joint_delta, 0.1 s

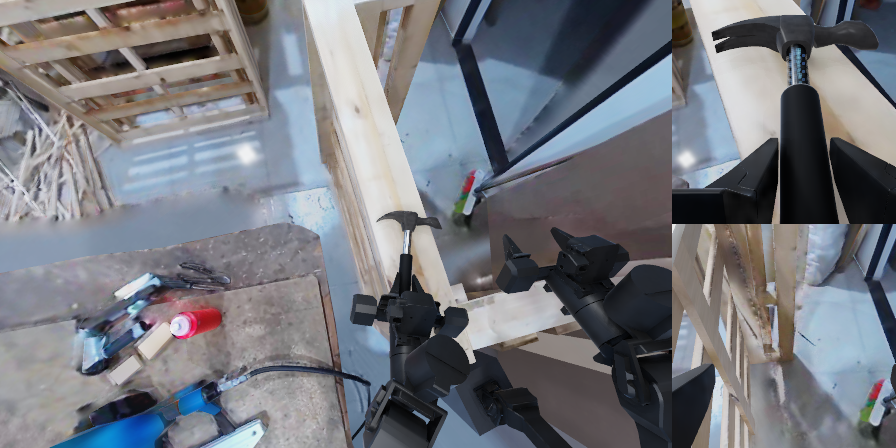R joints -16 71 83 -45 0 1, 346 -379 348, 81 -23 -54, -28 -96 -1, 86. L joints -55 114 116 -33 -19 -11, 374 -149 306, 73 -46 -50, -54 -84 0, 20. Camera 400 -22 856, 22 -10 -97, -42 -91 0

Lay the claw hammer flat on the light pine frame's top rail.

L501497473517504496480
